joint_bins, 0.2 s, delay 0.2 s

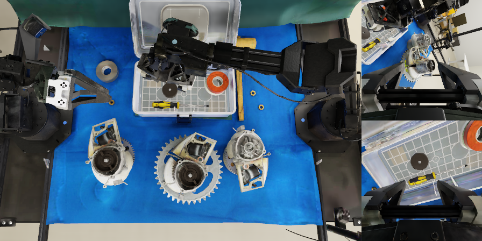R joints -11 36 -32 0 86 99, 98 46 122, 1 0 -100, -34 -94 0, 62. L joints 6 -51 47 -17 30 -45, 1 176 308, -5 -91 -42, -46 -35 81, 62. Camera -156 9 784, 21 0 -98, 0 -100 0

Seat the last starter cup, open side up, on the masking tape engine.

127 131 132 128 121 126 255 127 127 129 130 127 85 255
